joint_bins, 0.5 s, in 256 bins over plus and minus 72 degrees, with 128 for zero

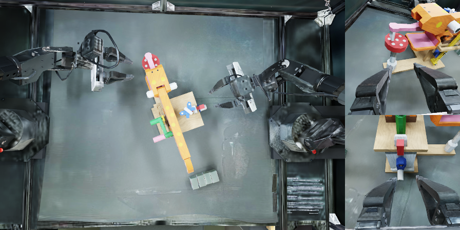R joints -50 -8 55 -104 -53 53, 102 -163 105, -30 75 -59, 93 38 0, 35. L joints 48 4 50 -112 48 128, 186 97 118, -2 -93 -37, -97 -7 24, 40. Camera 10 10 846, 5 -6 -100, 1 -100 6

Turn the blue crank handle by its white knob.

130 131 135 139 134 118 144 128 139 120 132 128 145 161
